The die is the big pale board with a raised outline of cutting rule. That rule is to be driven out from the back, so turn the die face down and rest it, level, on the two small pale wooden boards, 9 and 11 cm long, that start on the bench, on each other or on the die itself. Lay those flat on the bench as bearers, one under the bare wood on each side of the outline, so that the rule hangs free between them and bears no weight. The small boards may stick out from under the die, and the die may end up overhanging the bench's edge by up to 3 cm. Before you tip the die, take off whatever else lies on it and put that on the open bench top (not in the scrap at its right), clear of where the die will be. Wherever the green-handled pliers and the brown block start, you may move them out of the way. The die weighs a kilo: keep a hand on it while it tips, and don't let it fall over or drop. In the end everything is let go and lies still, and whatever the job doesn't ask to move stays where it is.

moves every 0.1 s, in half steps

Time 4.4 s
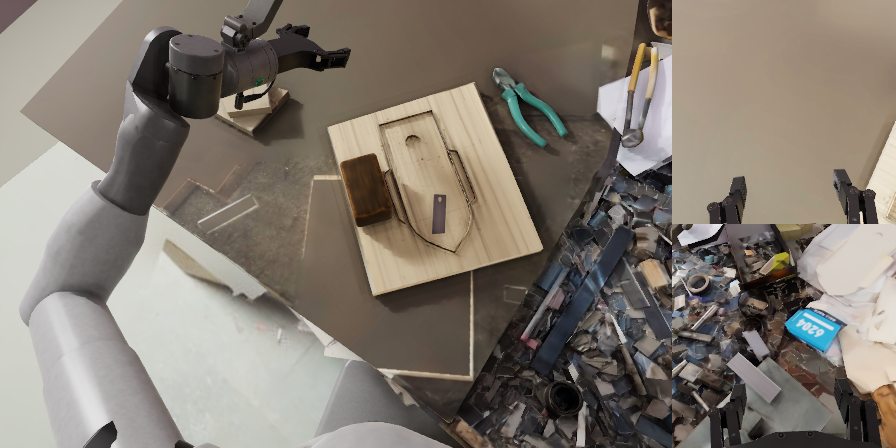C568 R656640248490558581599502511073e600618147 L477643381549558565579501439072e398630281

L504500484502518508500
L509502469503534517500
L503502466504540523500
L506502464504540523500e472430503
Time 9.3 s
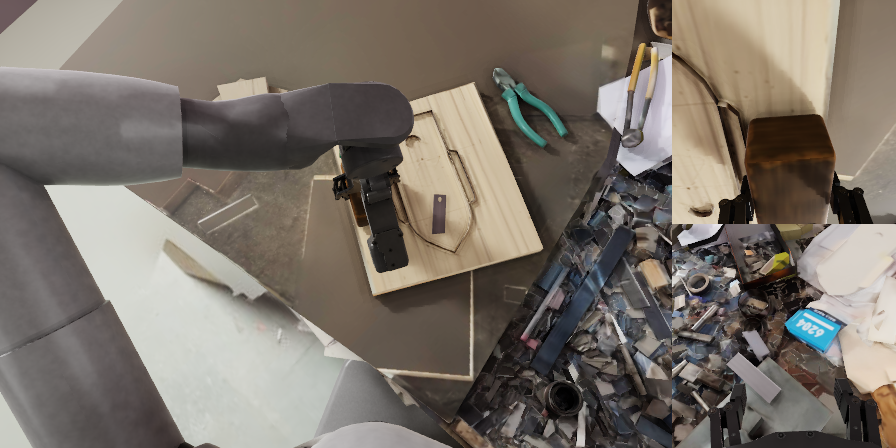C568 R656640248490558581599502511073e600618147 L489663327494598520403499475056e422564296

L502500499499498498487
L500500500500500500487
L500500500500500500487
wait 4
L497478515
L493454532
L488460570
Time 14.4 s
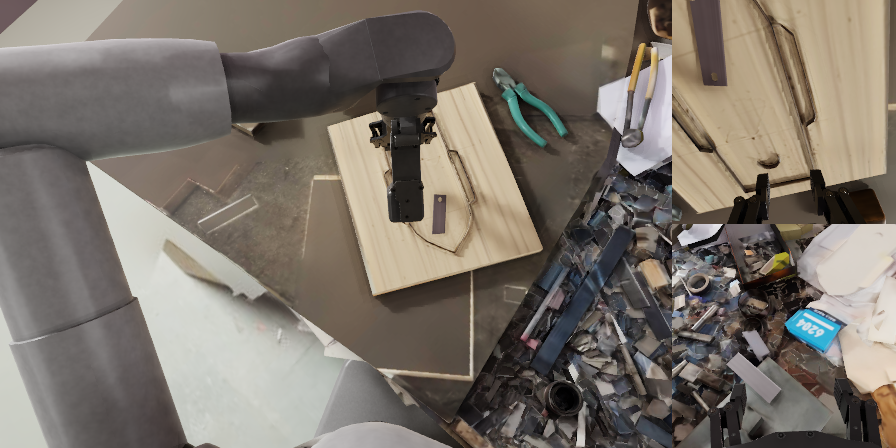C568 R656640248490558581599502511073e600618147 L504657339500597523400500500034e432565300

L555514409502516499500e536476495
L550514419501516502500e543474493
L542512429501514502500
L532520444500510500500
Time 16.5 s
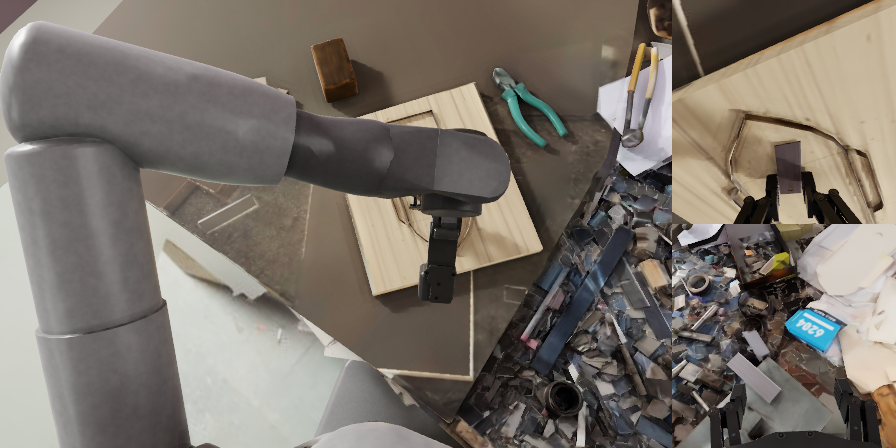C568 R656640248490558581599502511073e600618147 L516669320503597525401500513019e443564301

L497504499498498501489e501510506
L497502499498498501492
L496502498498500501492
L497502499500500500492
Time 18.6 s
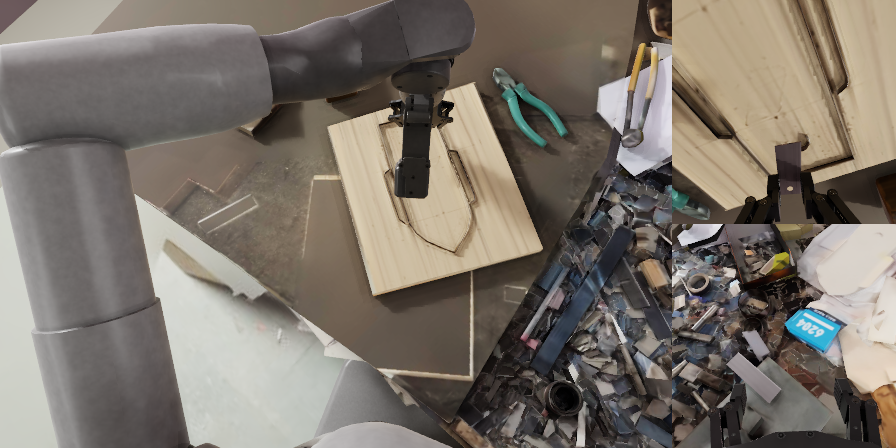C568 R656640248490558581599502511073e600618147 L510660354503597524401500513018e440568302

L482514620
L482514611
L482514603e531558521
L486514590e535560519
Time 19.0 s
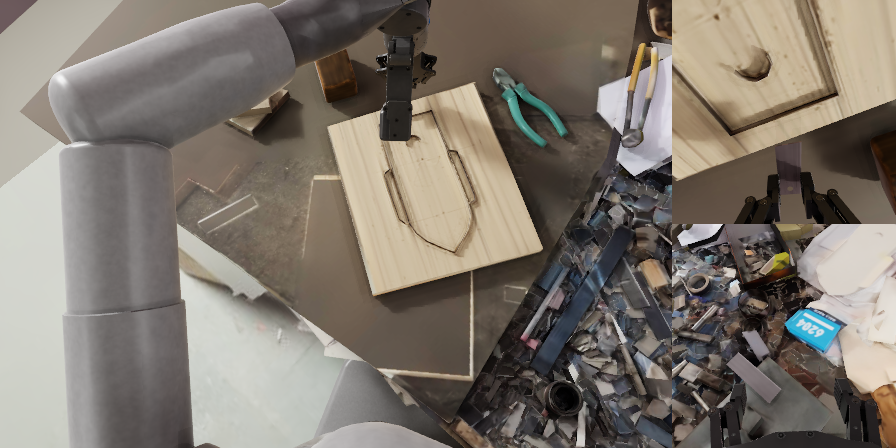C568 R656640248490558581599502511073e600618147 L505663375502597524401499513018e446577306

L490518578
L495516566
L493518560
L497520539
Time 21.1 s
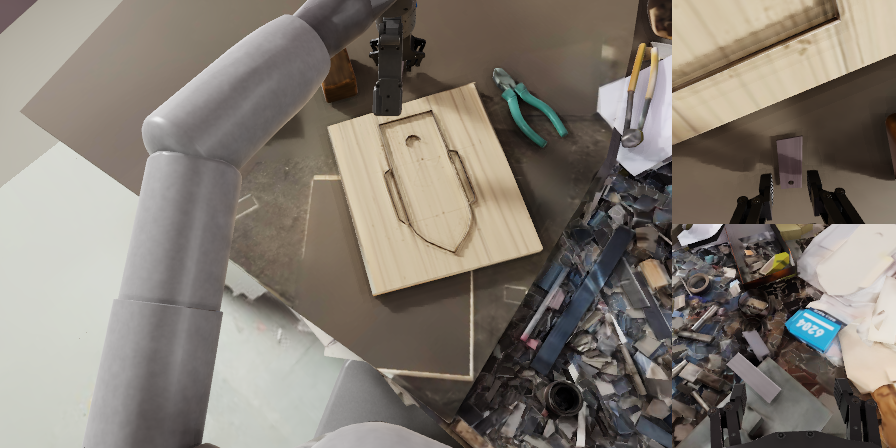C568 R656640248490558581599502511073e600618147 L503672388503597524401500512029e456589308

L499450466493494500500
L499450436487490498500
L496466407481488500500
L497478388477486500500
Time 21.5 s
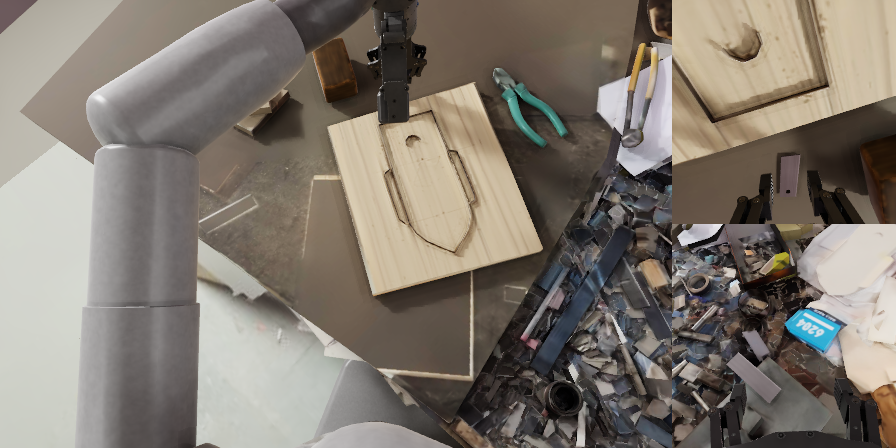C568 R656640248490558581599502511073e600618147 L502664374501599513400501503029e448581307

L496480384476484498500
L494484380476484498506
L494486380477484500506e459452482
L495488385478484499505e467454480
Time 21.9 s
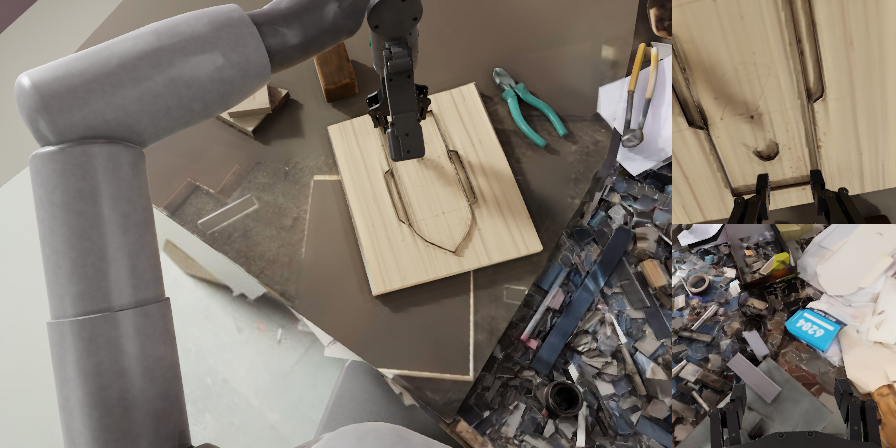C568 R656640248490558581599502511073e600618147 L502661349503600495401502489034e439574305

L488488398482486501500
L489492407481488500500
L494496411481488500500
L494506431487490501500
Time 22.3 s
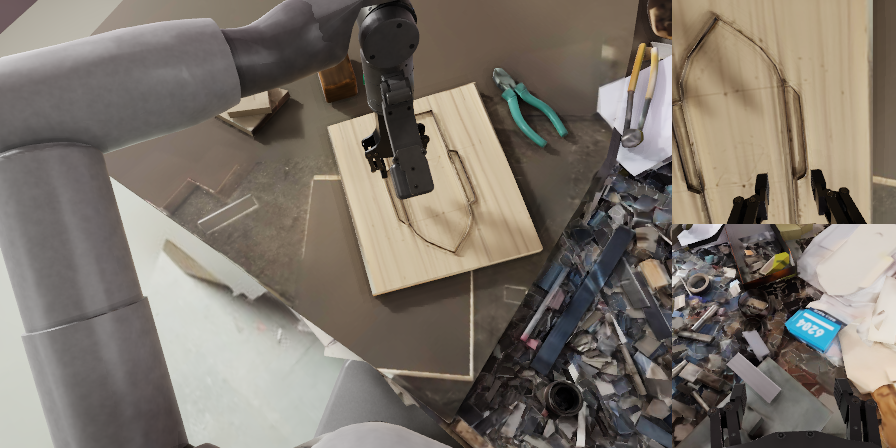C568 R656640248490558581599502511073e600618147 L501660331504598483402500479035e432569302

L497514451491494501500e493488492
L496512474495498499500e500490496
L496506493
hold
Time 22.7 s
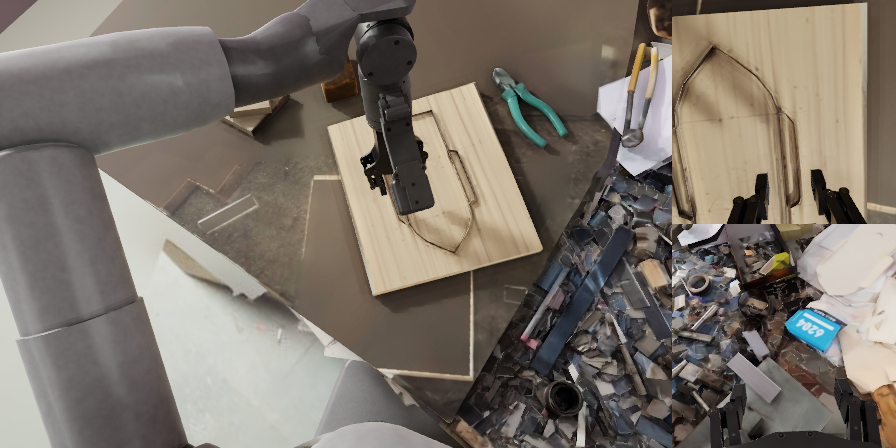C568 R656640248490558581599502511073e600618147 L500661326505598480403500478035e431568301

hold
hold
L501516497
L500532496
L497536495
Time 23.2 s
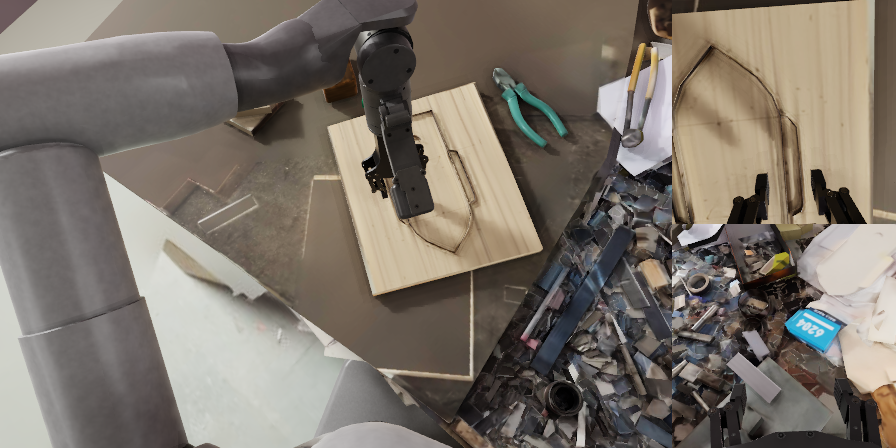C568 R656640248490558581599502511073e600618147 L500665326505598480403501478035e432569302

L497528495
L499518498499500503488
L499512498499500503488
L500506500500500500474
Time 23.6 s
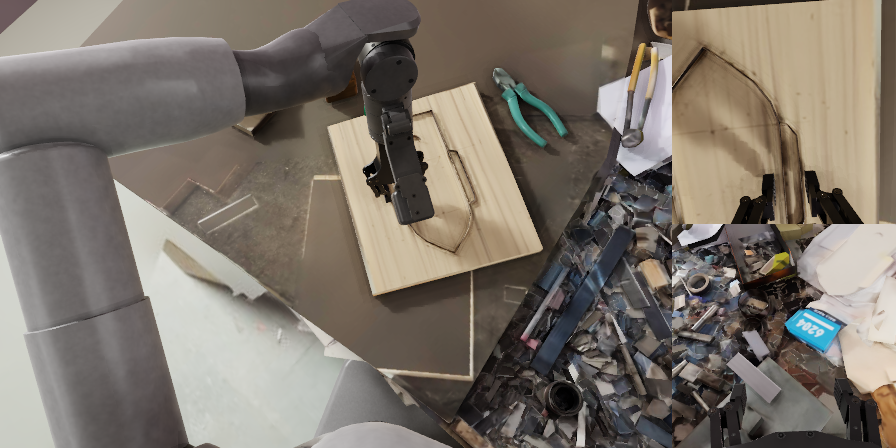C568 R656640248490558581599502511073e600618147 L500668326504598480402499478021e433570303

L498504501500498500481
L500502500500498500490
L500502500500500500490
L500502500500500500490
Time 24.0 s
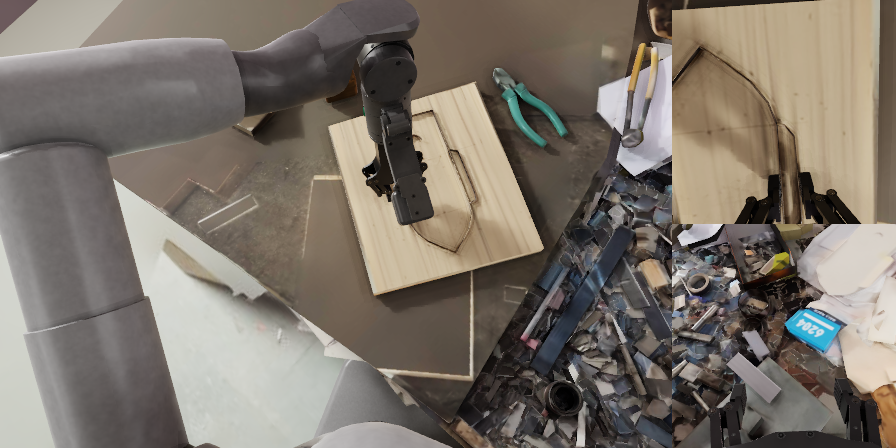C568 R656640248490558581599502511073e600618147 L500668326504598480403499477016e433570303

hold
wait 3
L499498498499500503490
L496494498499498505490
L491492493499496505490
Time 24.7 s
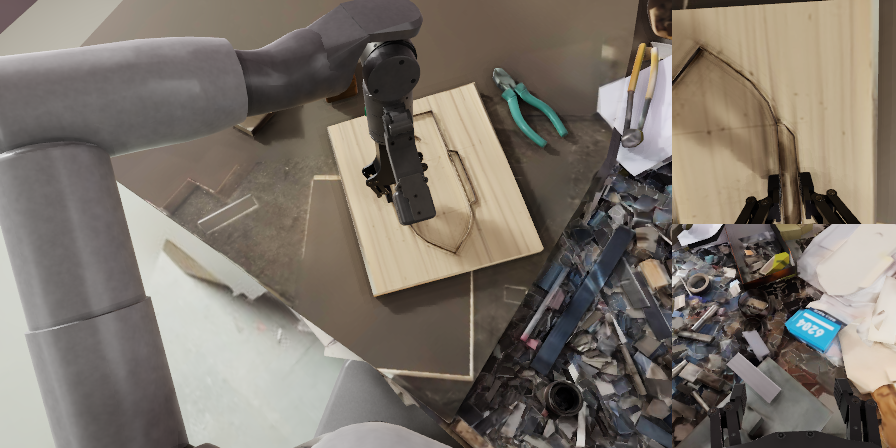C568 R656640248490558581599502511073e600618147 L500668325502598479403497476017e433570302

L486494492499494503490
L476496484500488500490
L471496478502484499490
L467494475500484500490
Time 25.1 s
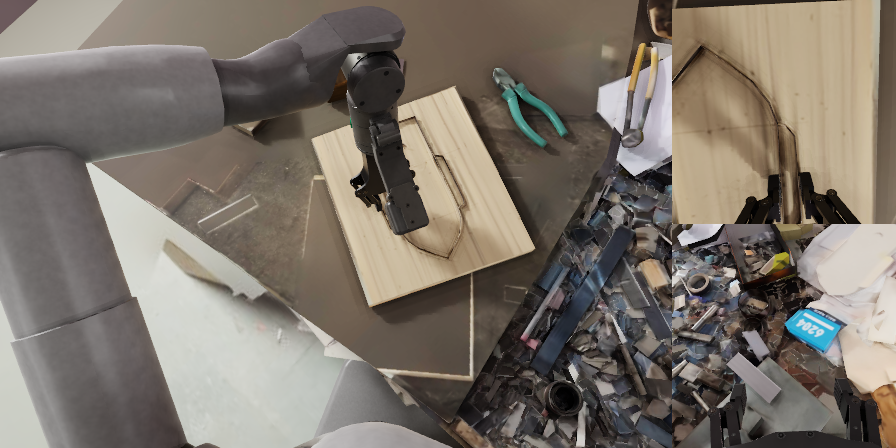C568 R656640248490558581599502511073e600618147 L495668321504598479405497468017e427569301

L468494477500486500490
L470496476502484499490e447510485
L470496476502484499490e444516484
L470494473499484498490
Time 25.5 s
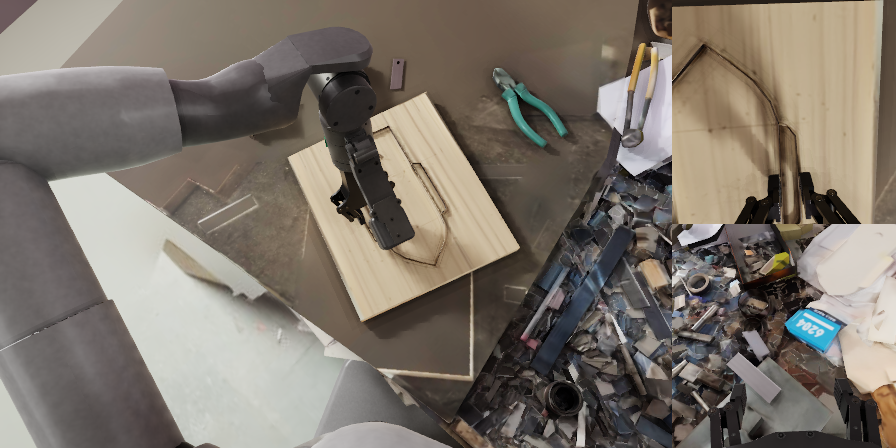C568 R656640248490558581599502511073e600618147 L488668316506598480410497457017e417570298

L470494473500484500490
L469496474500484500490
L470496476502484499490
L470496476502484499490e446526476
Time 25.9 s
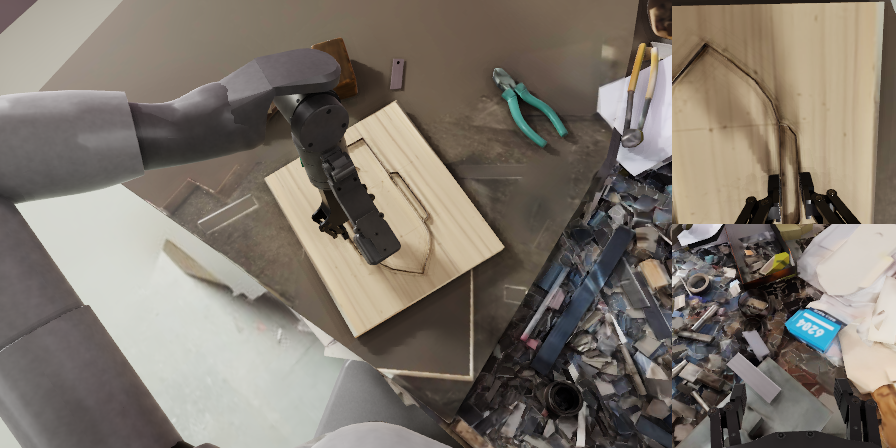C568 R656640248490558581599502511073e600618147 L482667311508598481415496447017e408572293

L470496476500484500490e445532477
L472496472499484498490
L470496473499484498490
L469496474500484500490
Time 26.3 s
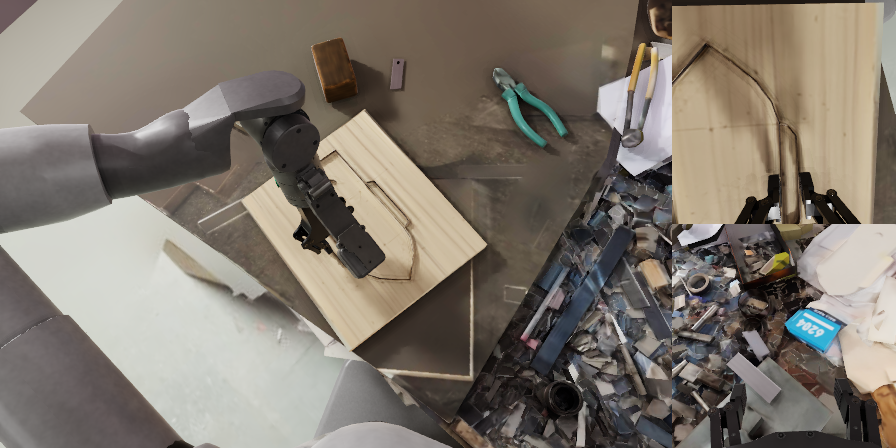C568 R656640248490558581599502511073e600618147 L475667306510598481422496437017e398578288

L470496476502484499490
L469496474502484499490e450542462
L469496474500484500490e452550461
L473496474499484498490
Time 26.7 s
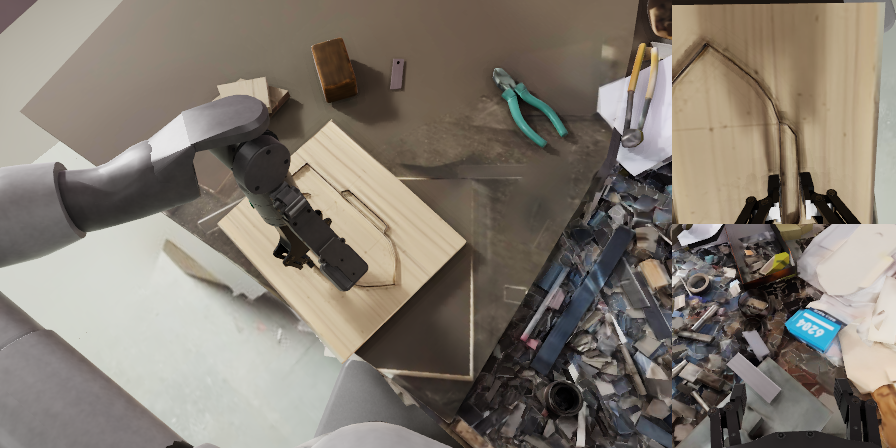C568 R656640248490558581599502511073e600618147 L468667301512598483430496429017e389585281

L473496474501484497490
L479498480501488497490
L488498488501492497490
L495500496
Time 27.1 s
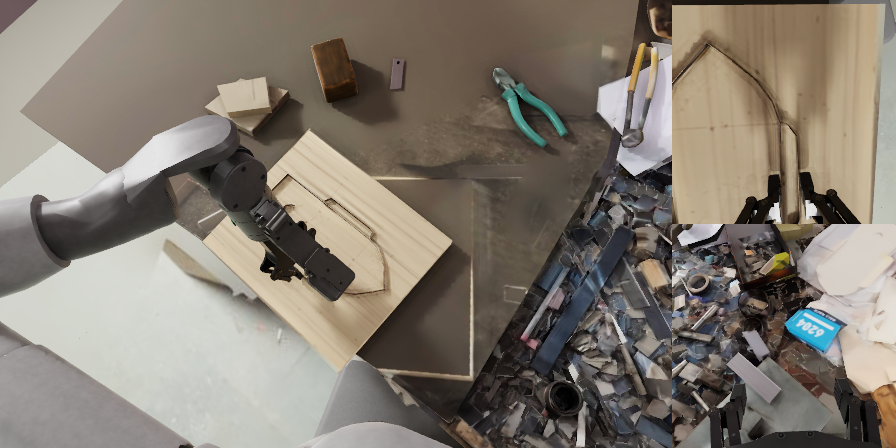C568 R656640248490558581599502511073e600618147 L465667297514598484435497424017e384591274

L499502498503500498490
hold
hold
hold
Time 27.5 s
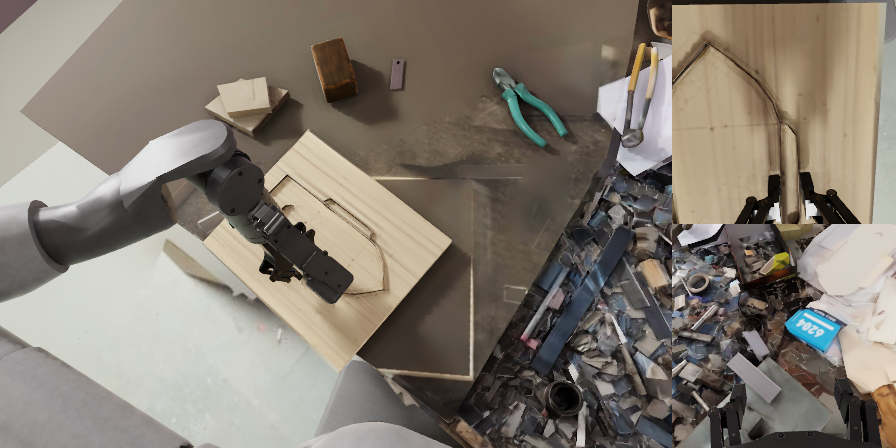C568 R656640248490558581599502511073e600618147 L465667297515598486435498424016e383592273

hold
L500496500498498501490
L501492502497496502490
L501492502497496502490
L499492503499496503490
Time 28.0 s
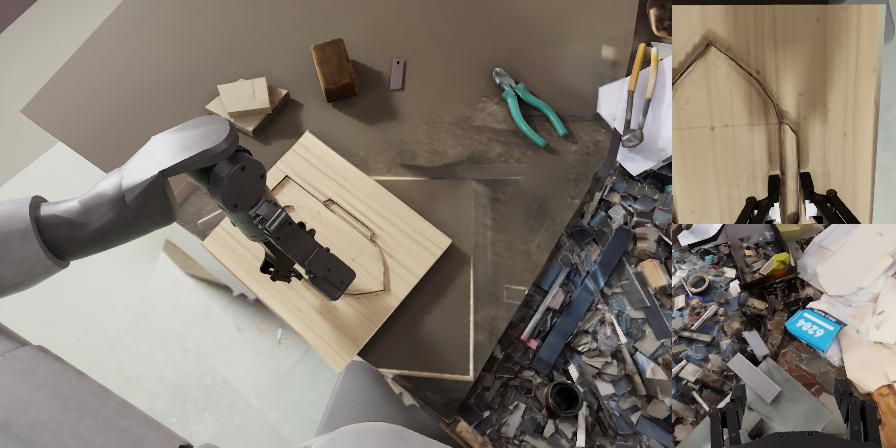C568 R656640248490558581599502511073e600618147 L465667297514598484437496423017e384591274

L499494505
L499496505500496500490
L500500504502496499490
L500502504503496498490
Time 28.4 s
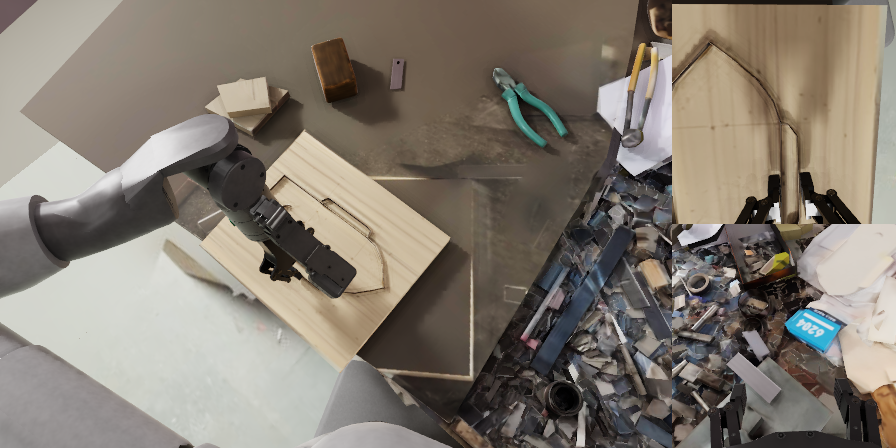C568 R656640248490558581599502511073e600618147 L464667297514598484438496421016e384591274

Le494514494
L501500502502500499492
L500502496
hold
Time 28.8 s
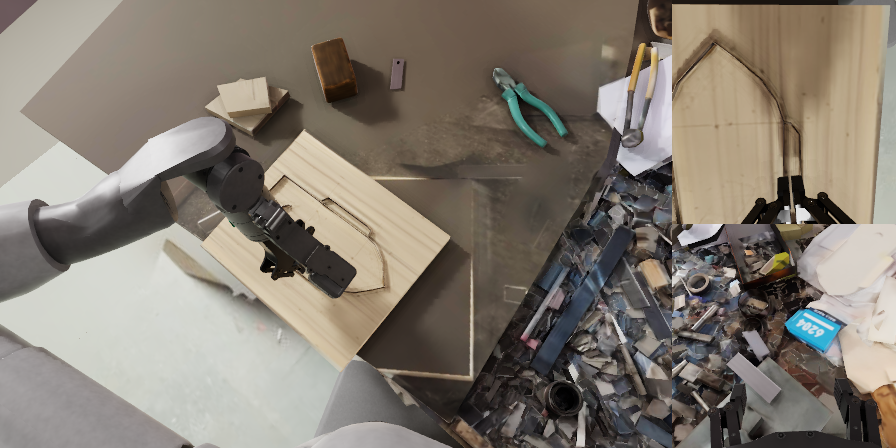C568 R656640248490558581599502511073e600618147 L465667298515598486439498421003e383592273

L500500500
hold
hold
hold
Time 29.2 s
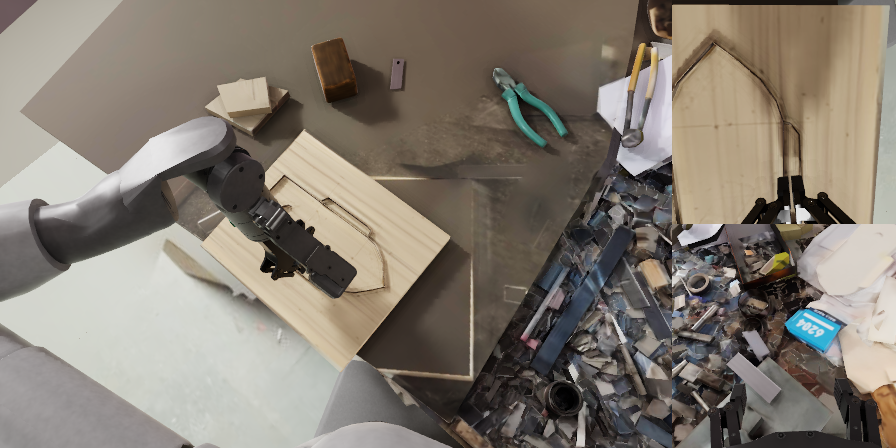C568 R656640248490558581599502511073e600618147 L465667298515598486438498421003e383592274

hold
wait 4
L497476518501494497500
L496452537501488497500
L500454586506472494500
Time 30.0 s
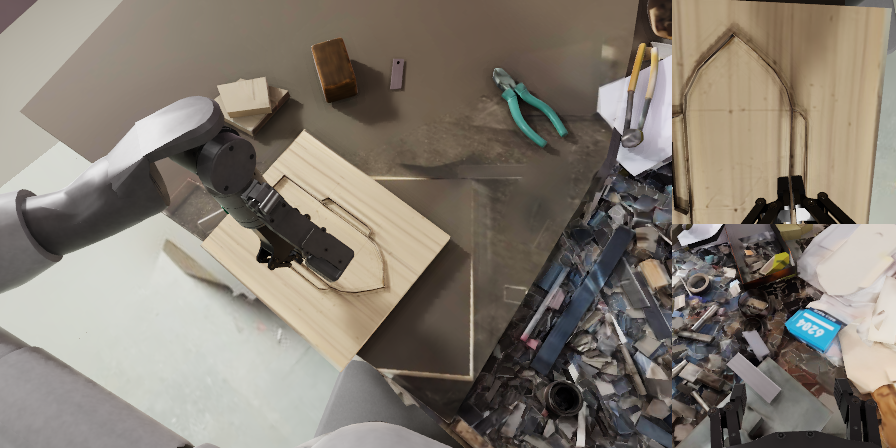C568 R656640248490558581599502511073e600618147 L465661303517598486444498417003e384590274

L501470623509460492500
L494482631508458490500e513498518
L487484631507462489500e512502521
L469488625504470491540
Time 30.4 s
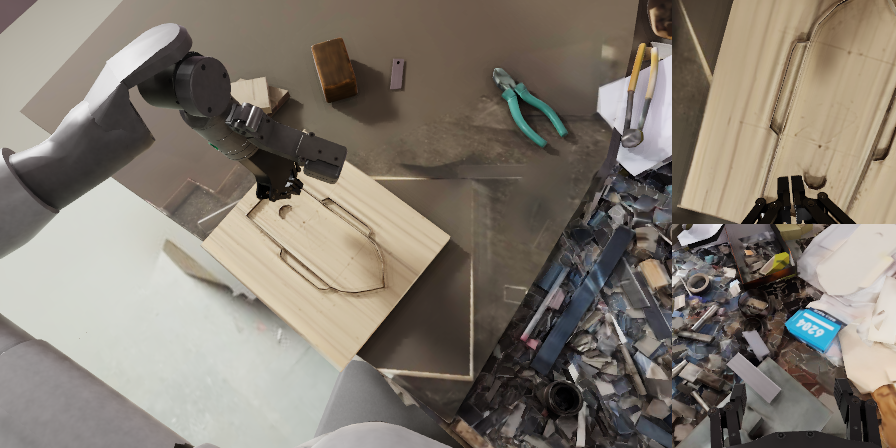C568 R656640248490558581599502511073e600618147 L463657329527596497468506405009e386587277

L453488621502478492540
L441490616500480493540
L432494612497480495538
L432496612494474497526
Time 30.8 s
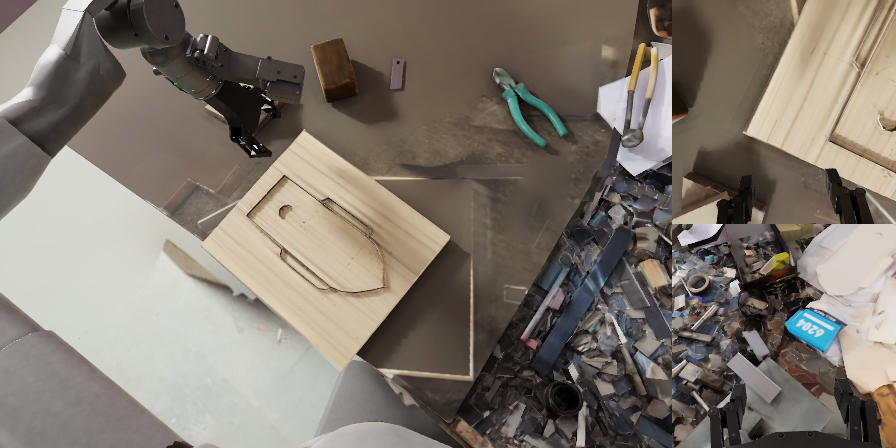C568 R656640248490558581599502511073e600618147 L452655351532595500483506402064e391584282

L431498615494466497513
L440502607494466497500e550498549
L447506599492466498500
L466516571495474499500
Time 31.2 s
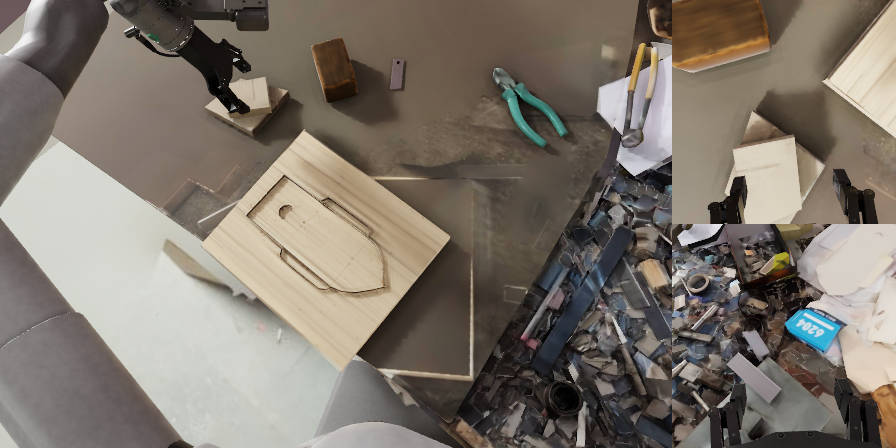C568 R656640248490558581599502511073e600618147 L441655372534594503506501400071e400583292

L474522550498482501500
L486516524500492500500
L496506509
hold
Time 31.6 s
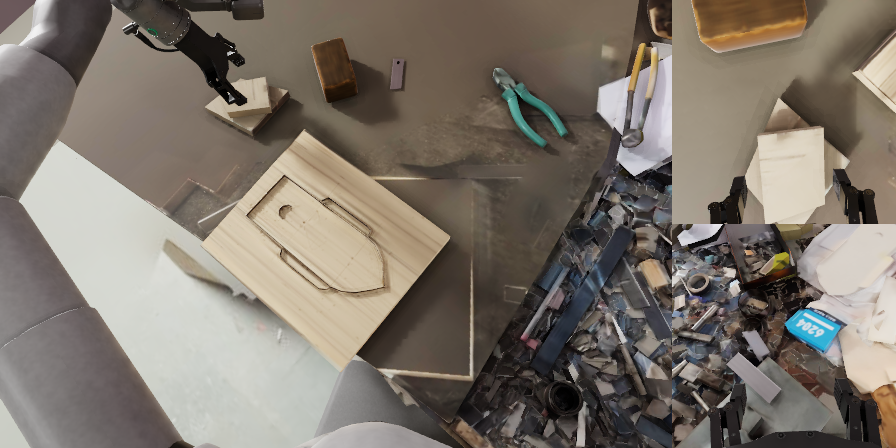C568 R656640248490558581599502511073e600618147 L439657376534594504511500401071e404584295

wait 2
L498516497
L498530492500502500500
L496538493
L498538497
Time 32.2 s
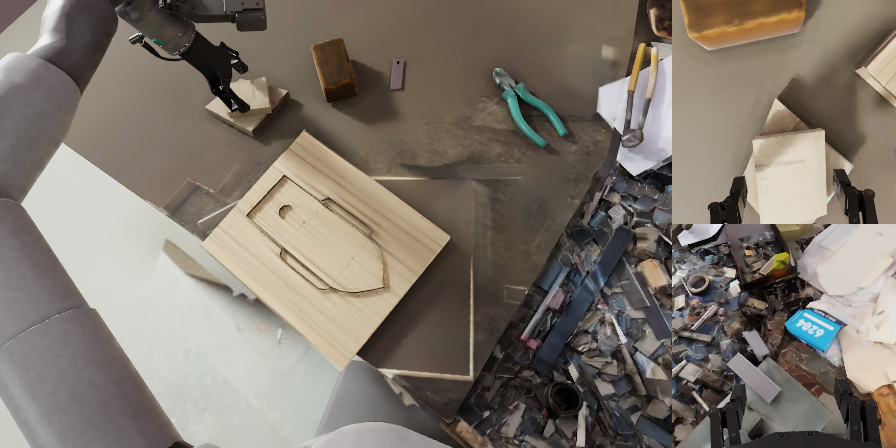C568 R656640248490558581599502511073e600618147 L439663376534594504510500401071e404586295

L496530498
L499522498
L499512498500500500475
L499506498500500500475
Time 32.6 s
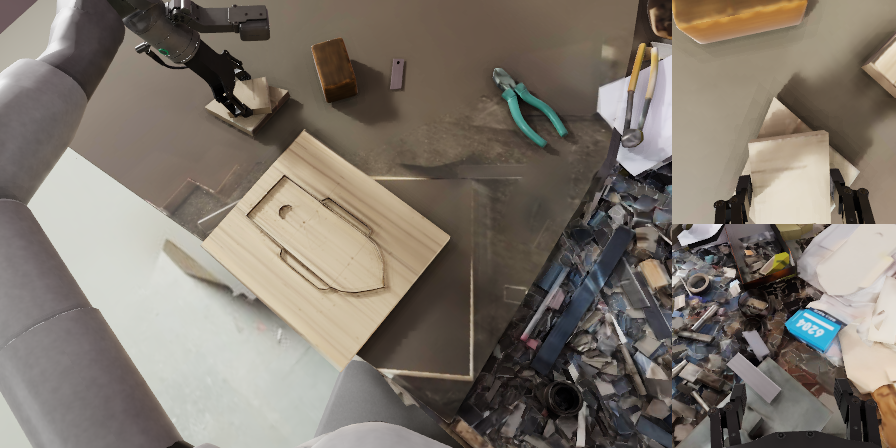C568 R656640248490558581599502511073e600618147 L439666375534594504510500401062e404587295

L498502501500500500484
L498500501500500500487
L497500499500500500487
L499500498500502500487
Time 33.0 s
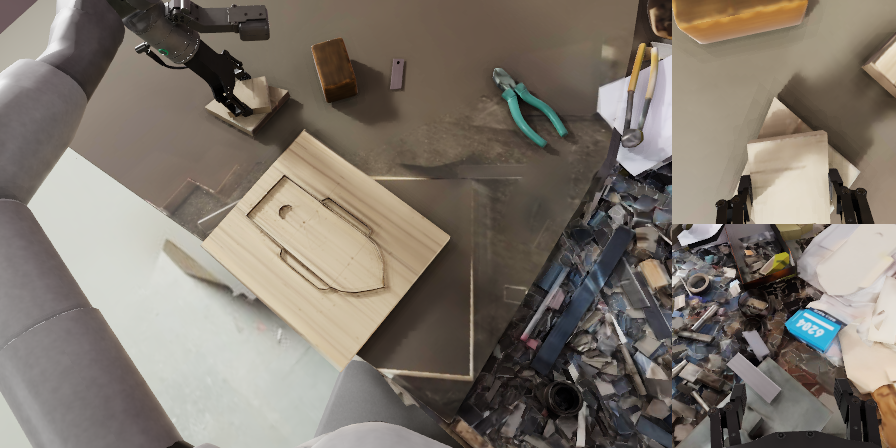C568 R656640248490558581599502511073e600618147 L439666375534594504510500401061e403587295

hold
hold
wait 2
L489480486502502499490
L480458470502504496490
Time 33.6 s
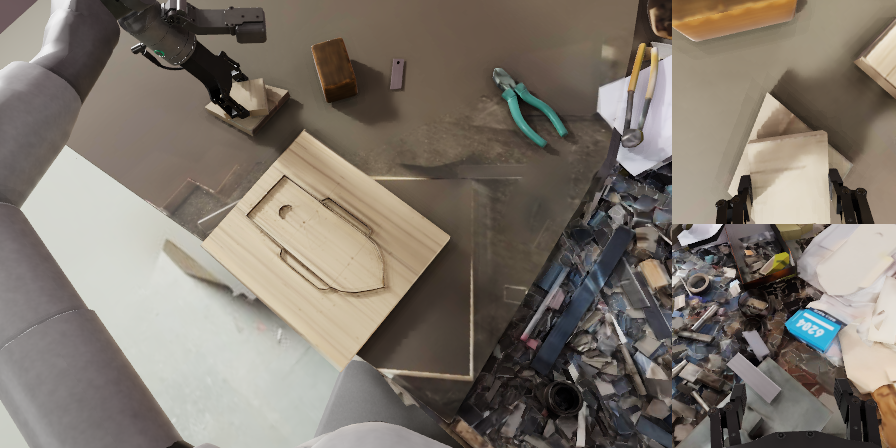C568 R656640248490558581599502511073e600618147 L437664373534594504509501400061e400587292

L463460441507506491490
L450476416512508488490
L446484397515508491490
L455478392519506493490
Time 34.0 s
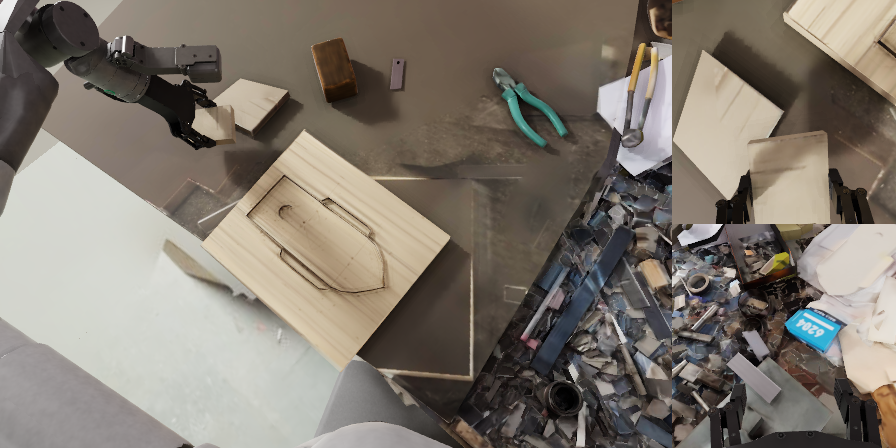C568 R656640248490558581599502511073e600618147 L425661356537592509504508400061e383593273

L464466400519512505490
L466458411520518518490
L448472424510534529490e479438433
L430486430500546532490e491404457
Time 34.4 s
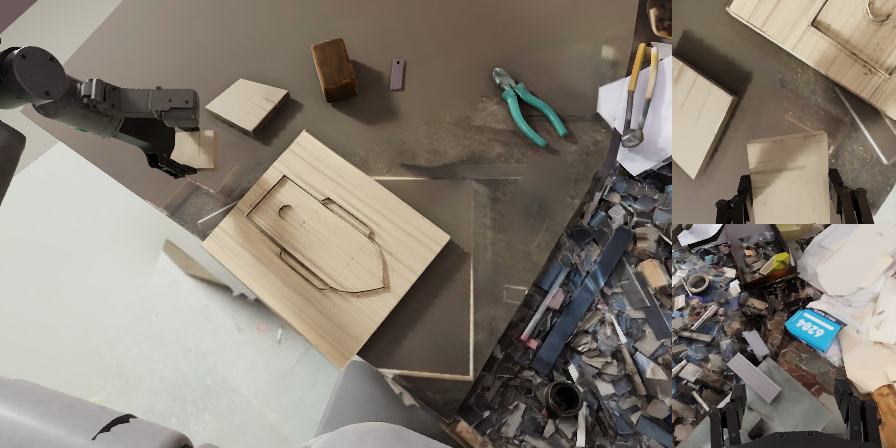C568 R656640248490558581599502511073e600618147 L420657344535593514495516401061e376598258

L422500446493558527490e508382493
L418514456485568523490e525372527
L414526465480576517490e545362564
L415538474476584510490e567362598
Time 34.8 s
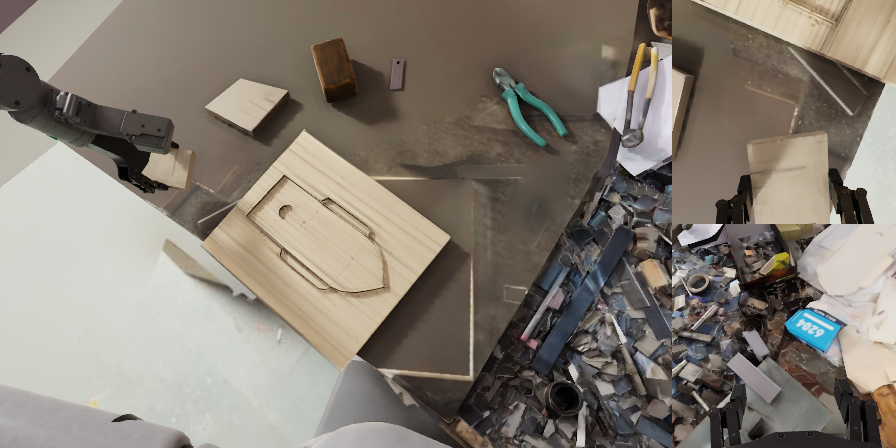C568 R656640248490558581599502511073e600618147 L410658338531595504478512403061e377587256

L422546479475586505490e578380621
L430554483473588502490e591404642
L452560489477578500490e588430636
L471564494480566498490e579456625
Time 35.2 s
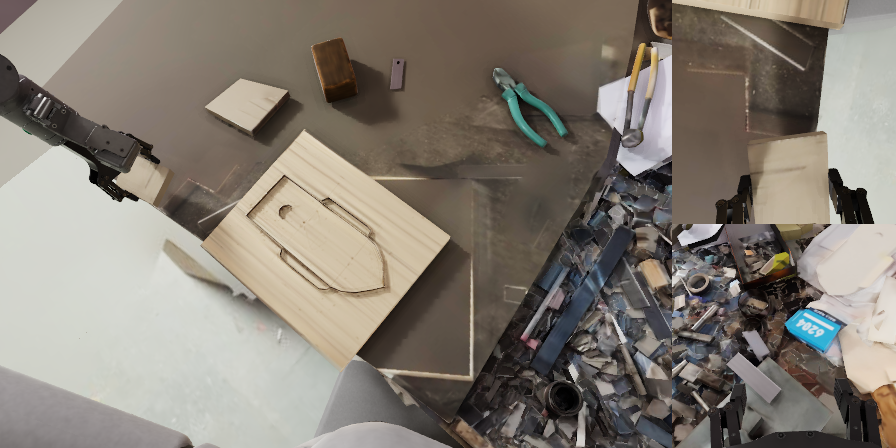C568 R656640248490558581599502511073e600618147 L399662335529595489453504412061e382576265

L487564498485548497490e567478605
L499560498489530497490e549494575
L500542496493514500490e527500542
L498518497
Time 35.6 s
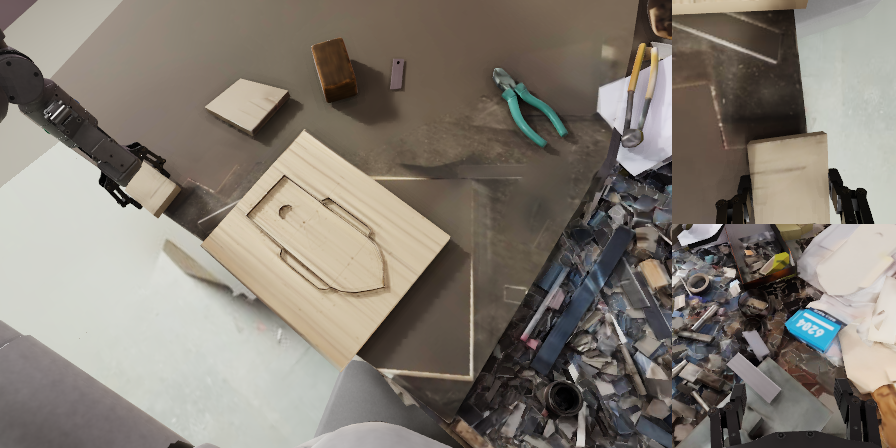C568 R656640248490558581599502511073e600618147 L398671335527594479438500421061e390573277

L501504502500500500514
L501502502500498500512
L501500502500500500510
hold
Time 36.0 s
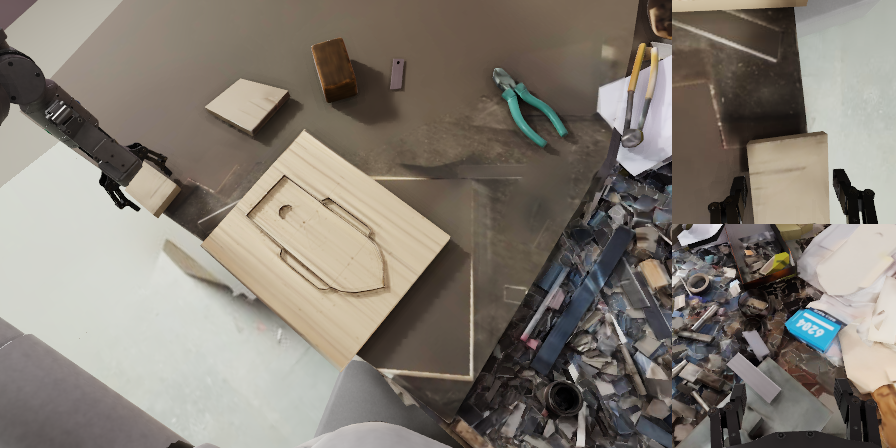C568 R656640248490558581599502511073e600618147 L398671335527594479439500421071e390573277

hold
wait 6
L504472502502492499500
L508444505502486499500
L517450513503472498500
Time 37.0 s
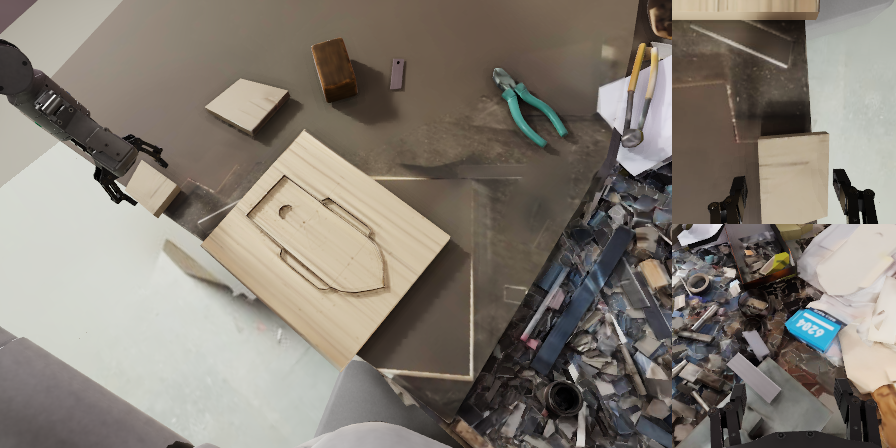C568 R656640248490558581599502511073e600618147 L400664336529594482445501416071e390570275

L525472518504460495500
L528486516503456494500
L528490516503454494500
L528494516503454494500
